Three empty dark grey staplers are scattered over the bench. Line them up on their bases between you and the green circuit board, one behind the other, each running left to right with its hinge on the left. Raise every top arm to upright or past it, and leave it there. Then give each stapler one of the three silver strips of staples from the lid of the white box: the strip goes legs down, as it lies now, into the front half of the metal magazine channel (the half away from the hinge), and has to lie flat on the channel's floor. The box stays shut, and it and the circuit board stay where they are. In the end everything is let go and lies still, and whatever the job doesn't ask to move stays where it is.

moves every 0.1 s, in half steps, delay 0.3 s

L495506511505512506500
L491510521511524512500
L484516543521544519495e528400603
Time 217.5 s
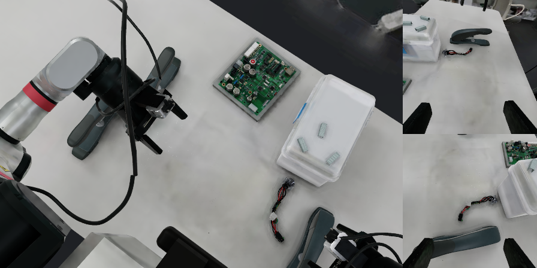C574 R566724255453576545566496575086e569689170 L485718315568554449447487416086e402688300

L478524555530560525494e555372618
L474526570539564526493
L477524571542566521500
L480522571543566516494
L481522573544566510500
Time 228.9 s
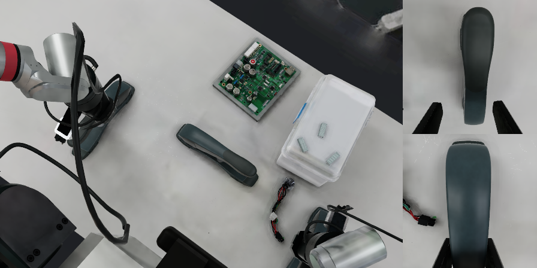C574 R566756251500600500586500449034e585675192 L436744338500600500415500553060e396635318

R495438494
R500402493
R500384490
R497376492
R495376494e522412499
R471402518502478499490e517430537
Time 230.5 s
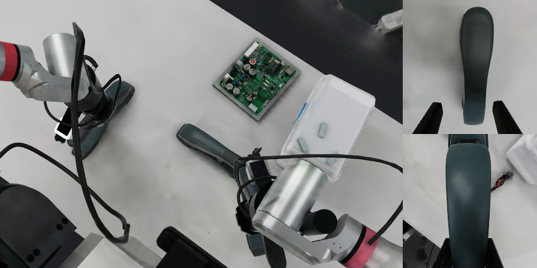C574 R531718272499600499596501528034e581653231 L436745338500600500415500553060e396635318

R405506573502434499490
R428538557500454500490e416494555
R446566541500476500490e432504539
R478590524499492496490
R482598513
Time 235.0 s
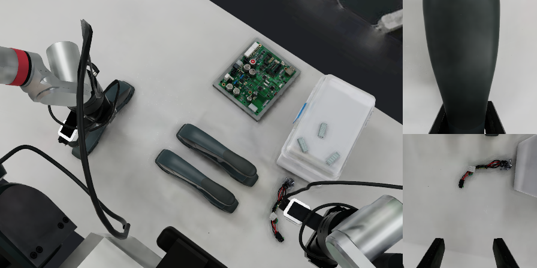C574 R564723259500600500558500582059e591635206 L434756340501600500415500553035e399643320

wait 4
L498470497
L495440494
L498406497
L500386497
L499378496
L501378494
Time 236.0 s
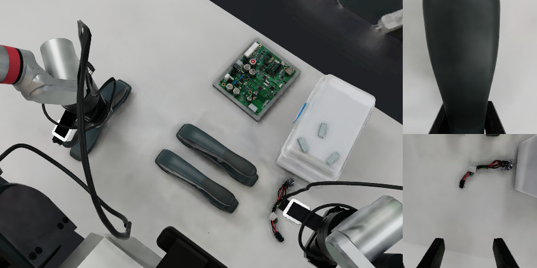C574 R564723259500600500558500582059e591635206 L432749338500600499415500553035e396637317

L523398474502484499490
L546418457503468498490
L573456433503456498490
L583482428502446499490
L594496415500446497490
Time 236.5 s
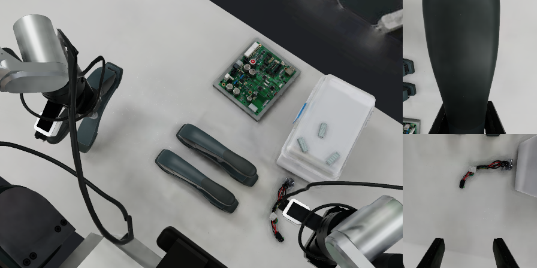C574 R564723259499600500558500582059e591635206 L432723334499600499412499548035e389621309

L595496417500446497490
L596496414500446497490
L597494416500446497490
L597494413502444499490e601584558
L597496413502444499490e619586550
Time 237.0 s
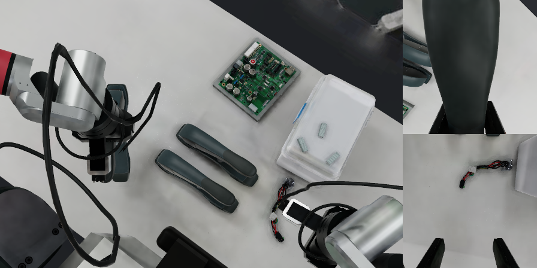C574 R564723259499600500558500582059e591635206 L451718315499600500400499499035e394626315

L597498408499444496490
L595496409499446496490
L591502417500446497490
L584510422500444497490e641528490
L553544447500466500490e594520487
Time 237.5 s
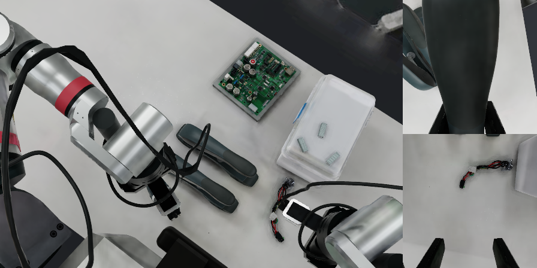C574 R564723259499600500558500582059e591635206 L475718291499600500419499442035e423645327

L529572475502488499490
L502592496
L488598501
L484598504e495528494
L487594502e503524490
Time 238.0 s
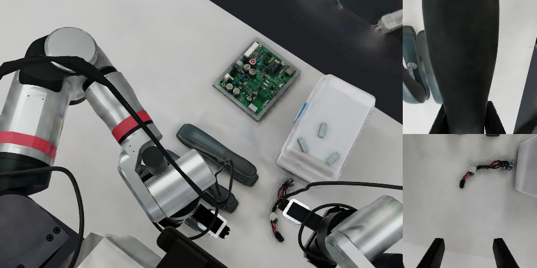C574 R564723259499600500558500582059e591635206 L490728279501600500442501418035e447656326

L492570503
L496552501
L500540497
L500536497
L502520496500500500526
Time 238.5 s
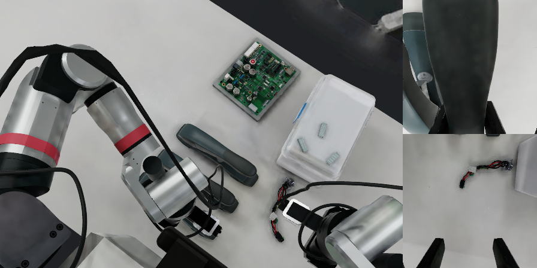C574 R564723259499600500558500582059e591635206 L487749280500600500443500418035e446664324

L502506496500500500526e509496499
L502500496500500500522e508492501
L503500500500502500505
hold
hold
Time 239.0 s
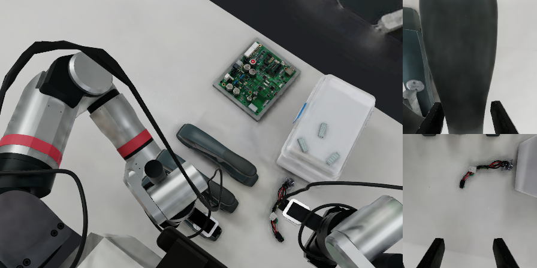C574 R564723259499600500558500582059e591635206 L487756280500600500443500418057e446667323

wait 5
R480512500507500510493 L500466500
R458524500514500519493 L500432500
R438540496522500531484 L490408520
R420550496528500539487 L474400539
R414556490529502543480 L451428569
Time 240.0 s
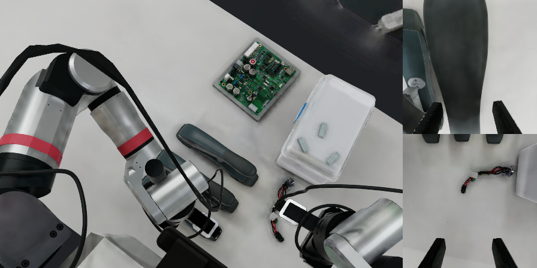C574 R560725259494600503557501582055e591637205 L486752279499600500442499418059e445664324

R413556491529502543487 L434460589
R414556490528502542481 L420476597
R411558493529500543487 L415480594
R418552492525500539484e488582484 L416482592
R454536491512502523490e490560483 L449490556
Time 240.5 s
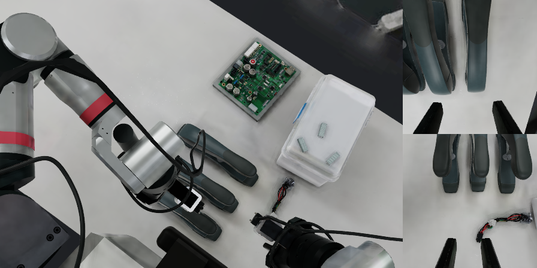C574 R538737259459586529558500582026e592646196 L476735294500600500441500419059e428646328

R463526497511502519495 L449488559
R466522505513502518500 L465492537
R464524498510504520495 L447490560501494502500
R471520501512504516496 L433486575
R484512499504504509500 L414480599
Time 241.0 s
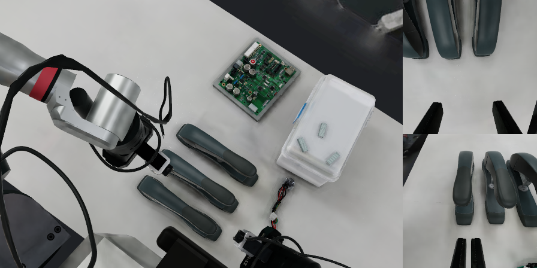C574 R522747258438566543556499583004e589663192 L460731312500600500441500419059e406634323

R497504500 L416480595
R504500505 L416482595
R502500503 L416482595
L415480594
L416480592
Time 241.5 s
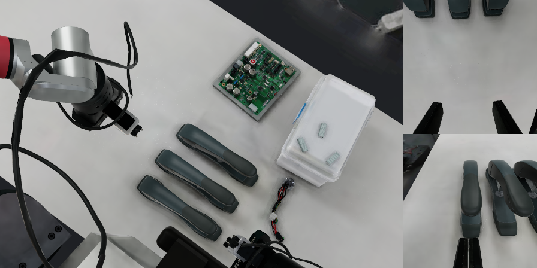C574 R517750258433557547558501581000e584674184 L443726333500600499441500419059e395626315

L420482587
L425484584
L448490557
L467496533
L485500511
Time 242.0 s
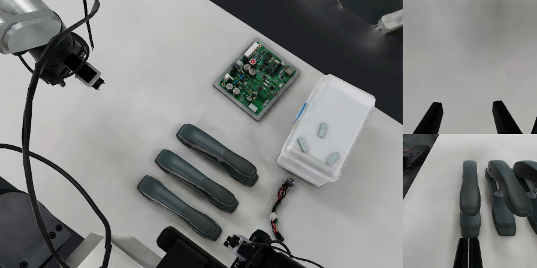C574 R517750258433558547558501582000e584674185 L423721357500600500442500419059e391624312

L493500500
L498502497
hold
hold
hold
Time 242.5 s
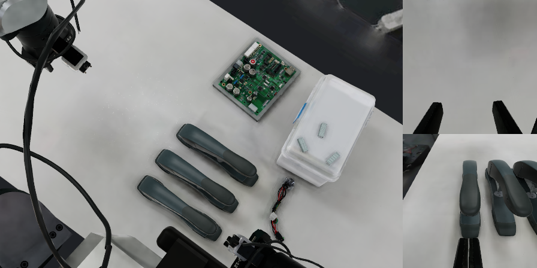C574 R517750258433558547558501582000e584675185 L417720363500600500443500418059e392625313

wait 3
R491522509500498500500
R481544518
R461532528
R447514533
R455478530
R468452521
R479438515
R484434512e521408594
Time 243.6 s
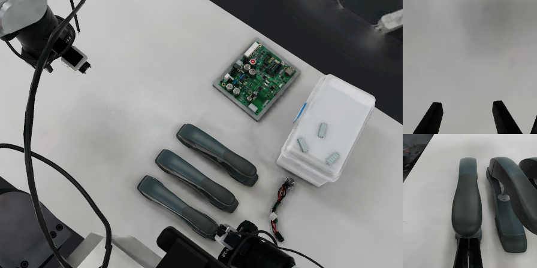C574 R511756264433558547558501581000e582680193 L417720363500600500443500418059e392625313

R473422517
R463414524
R447412533
R438418537e473440569
R428424544
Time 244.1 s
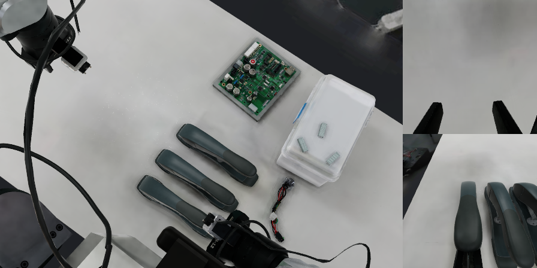C574 R503739269433558547558501581000e586659218 L417720363500600500443500418059e392625313

R423430550
R416444555
R412454556e435478571
R410472557e432496563
R408476561
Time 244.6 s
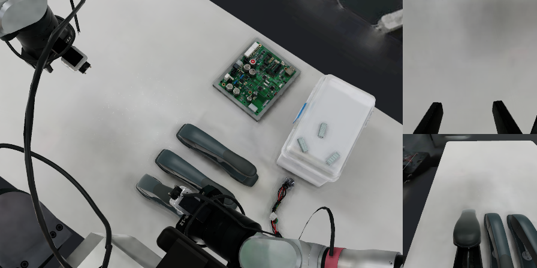C574 R487720280433558547558501581000e577643238 L417720363500600500443500418059e392625313

R413490557
R418498554
R428508544e440526533
R436512538e449534525
R446514531
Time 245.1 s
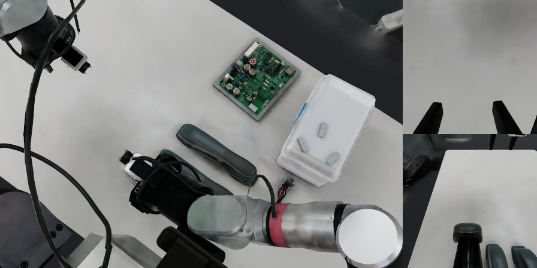C574 R465715295433558547558501582000e558640254 L417720363500600500443500418059e392625313

R451514528
R472508515
R488502504
hold
R496498498
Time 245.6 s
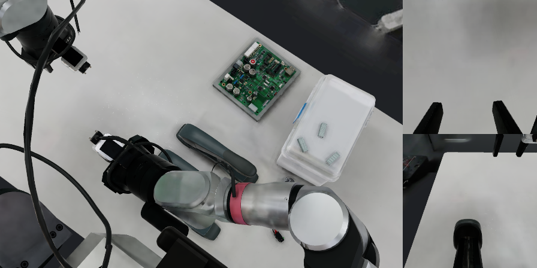C574 R452718305433558547557500582000e546645260 L417720363500600500443500418059e392625313

R496498498
R496498498
R498500497
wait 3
R526508491
R552516483
R591528476
R611536467
R622540464e607540426
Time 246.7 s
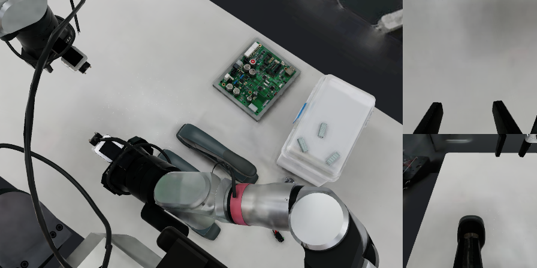C574 R454719303432557546557501582000e548647259 L417720363500600500443500418059e392625313

R619538464e600538416
R619536464
R619536464
R619538464
R620538465
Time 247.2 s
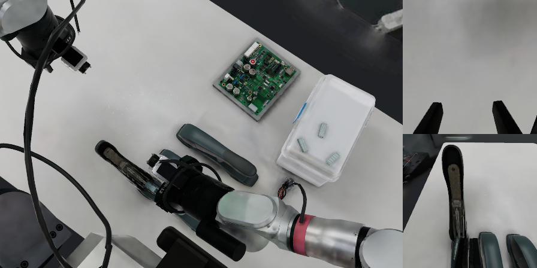C574 R481727294432557546556500583000e571654243 L417720363500600500443500418059e392625313

R623538466
R623538466
R612554461
R603568458e507550411
R575566461e497550431
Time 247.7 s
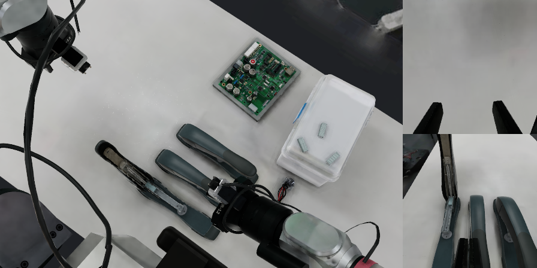C574 R507735285432557546556501583000e585659221 L417720363500600500443500418059e392625313

R557556469
R527528483
R509510496
hold
hold
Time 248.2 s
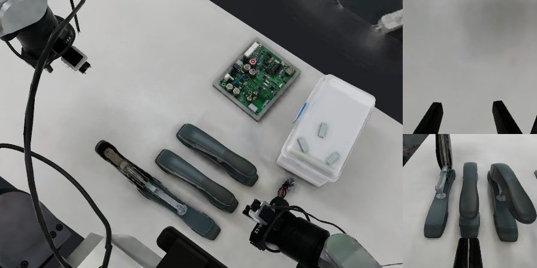C574 R529750276433558546557501582000e587669203 L417720363500600500443500418059e392625313

hold
R490524507
R478546514
R459540522
R452526532500502500500
R455490530
R466462522
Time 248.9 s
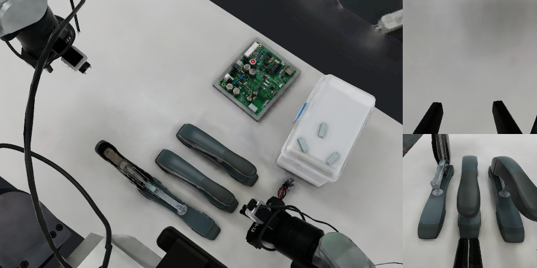C574 R526756278433558547557501582000e585673205 L417720363500600500443500418059e392625313

R478440518
R487434512
R476420518
R468412523
R456408534
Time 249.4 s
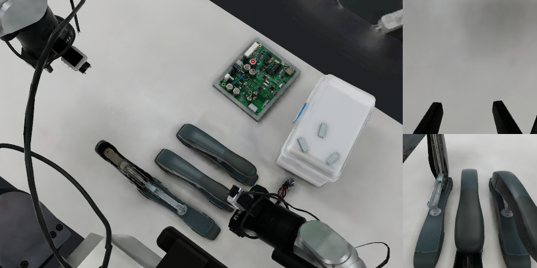C574 R517749284433557547558501581000e584670213 L417720363500600500443500418059e392625313

R449412539
R434420545
R426428548
R418442554
R416452558
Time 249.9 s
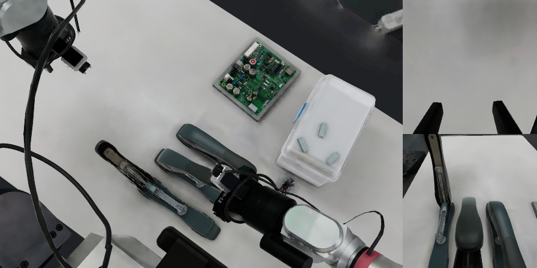C574 R508730291433558547559501581000e585654224 L417720363500600500443500418059e392625313

R413466560
R412476563
R413492560
R417500560
R430508550
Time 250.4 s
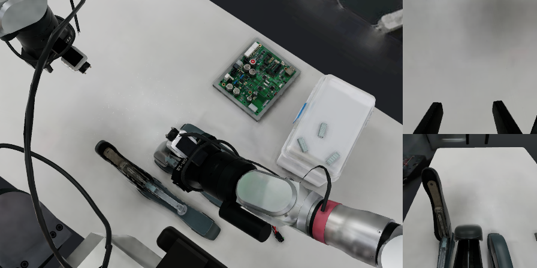C574 R487716305433558547558501581000e571641245 L417720363500600500443500418059e392625313

R440512543
R450514536
R455514533
R474508519
R492502506
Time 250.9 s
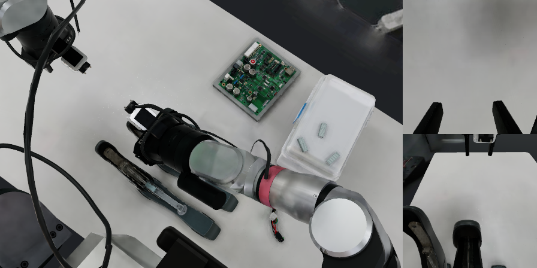C574 R467717319433558547558501582000e552643258 L417720363500600500443500418059e392625313

hold
hold
hold
R526508491500502500500
R553516481500504500500
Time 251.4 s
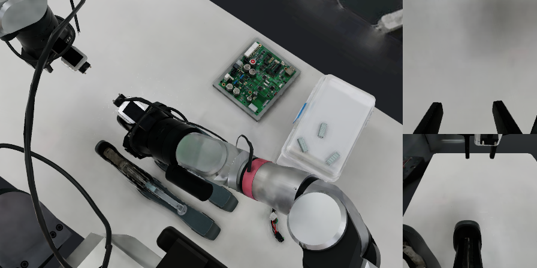C574 R462718323433558547558501582000e546645260 L417720363500600500443500418059e392625313

R592528473502510499500
R610534465502512499500
R620536461500512500500
R620534461498512501500
R620534461498514501500
R617536460500512500500
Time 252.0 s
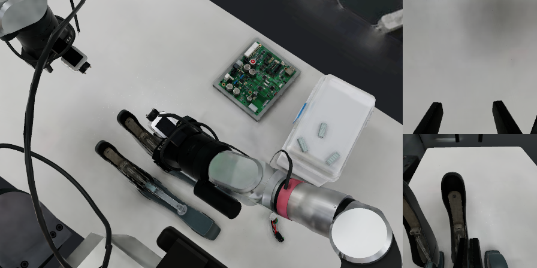C574 R481724316436557551562500578000e561649252 L417720363500600500443500418059e392625313

R617536460500512500500
R618536459500514500500
R618536459500514500500
R618536459500512500500
R613550458500510500500
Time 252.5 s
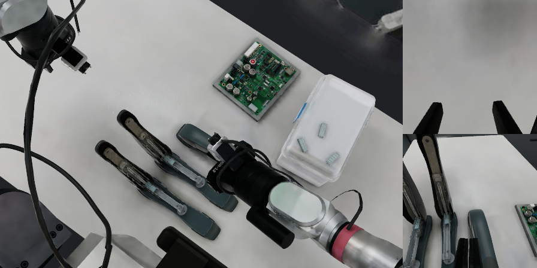C574 R507732307441557557569500572000e579657233 L417720363500600500443500418059e392625313

R603566455500508500500
R574564459
R554554469
R526528484
R505510494
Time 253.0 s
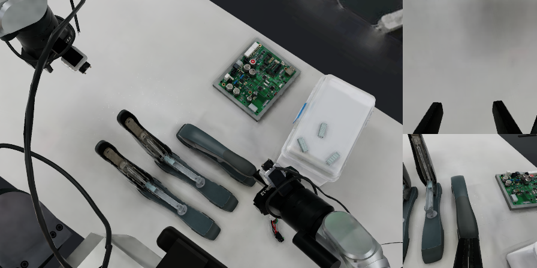C574 R535744297445557561575500567000e586668210 L417720363500600500443500418059e392625313

hold
hold
hold
hold
hold
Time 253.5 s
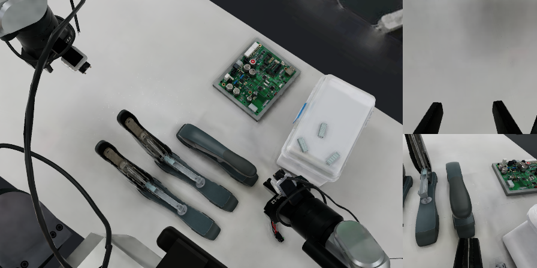C574 R542750293446557562576500565000e585673205 L417720363500600500443500418059e392625313

hold
R492524506
R484548512
R465544523
R453524534
R458484530
R469458522
R483438517
R487434512
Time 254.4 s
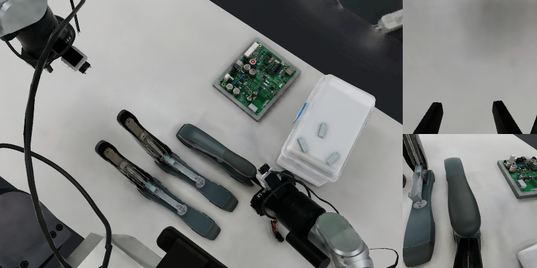C574 R534757298446557562576501565000e580679211 L417720363500600500443500418059e392625313

R480420520
R470410527
R455406537
R448410540
R435420547
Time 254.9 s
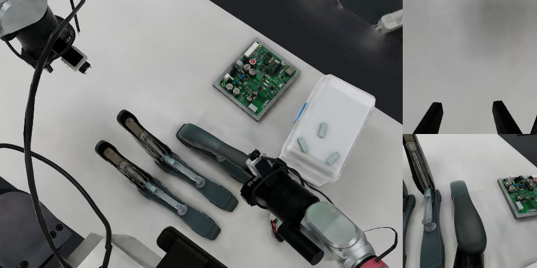C574 R527741302446557562576501565000e584666219 L417720363500600500443500418059e392625313

R426428551
R419442556
R416452558
R413466560
R412476563
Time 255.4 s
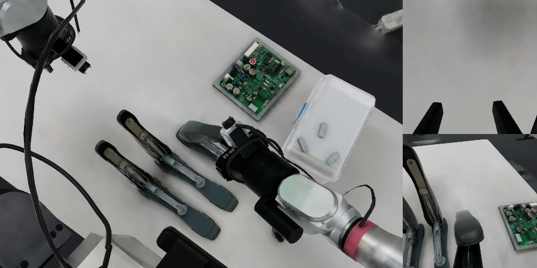C574 R514722313447557562576501565000e580648233 L417720363500600500443500418059e392625313

R416492561
R419500558
R432510549
R442514542
R451516535
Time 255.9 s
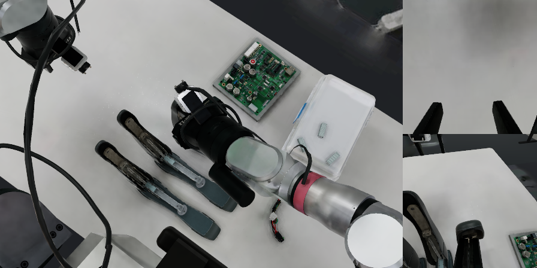C574 R489715330446557562576500565000e561642253 L417720363500600500443500418059e392625313

R455514533
R476508518
R495502506
R504500502
R504500502
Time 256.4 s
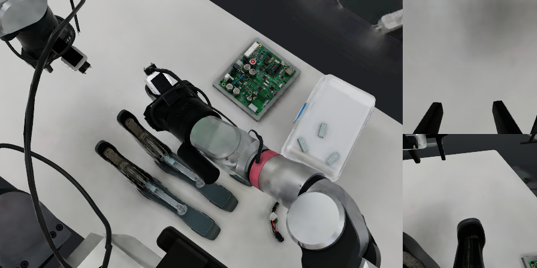C574 R476718339446557562575500566000e546645260 L417720363500600500443500418059e392625313

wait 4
R526500484
R550500467
R585502461495506496514
R601502459493510493507
R612502464491514491505
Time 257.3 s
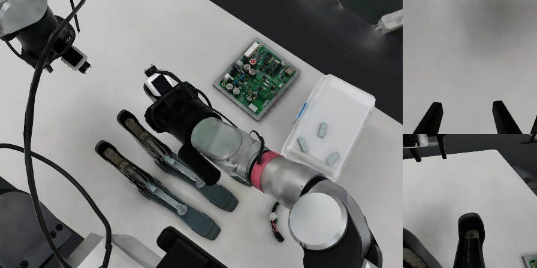C574 R478718337446557562575500566000e548644259 L417720363500600500443500418059e392625313

R610502465490514493500
R611502467490514493500
R611502467489512491500
R613502465489512491508
R611500467490514493508
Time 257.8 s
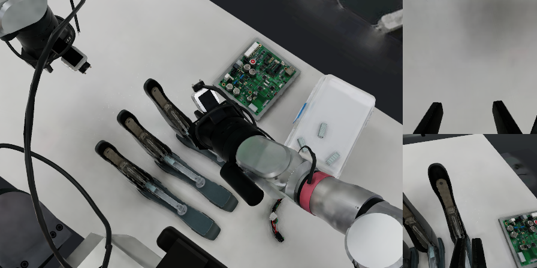C574 R504719327456565562581500558006e563637251 L417720363500600500443500418059e392625313

R612504464488516497508
R612506461486516495500
R623504458484518494506e546492440
R635504455484518494500e552504428
R644506450482520496506e558520416
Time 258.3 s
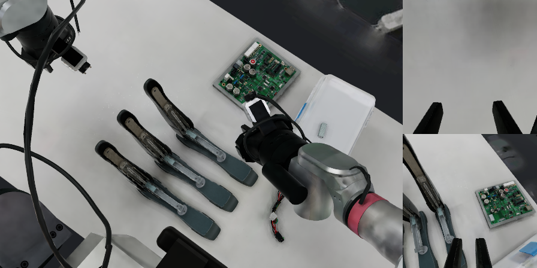C574 R528720320466572560586499551015e573631241 L417720363500600500443500418059e392625313

R650504449482520496500e558534409
R606522466486514498500e540546439
R550540491494510502500
R506528501
R497510500
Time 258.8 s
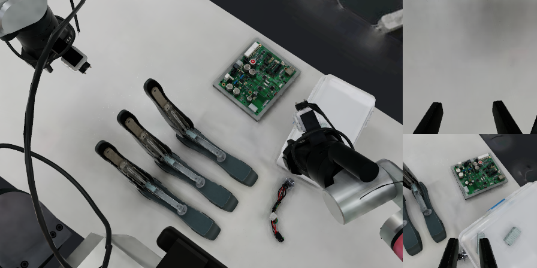C574 R557721311478581554592498539024e584633227 L417720363500600500443500418059e392625313

hold
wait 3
R494510509
R491520519500502500500
R493522517
R497522510500502500500e501534502
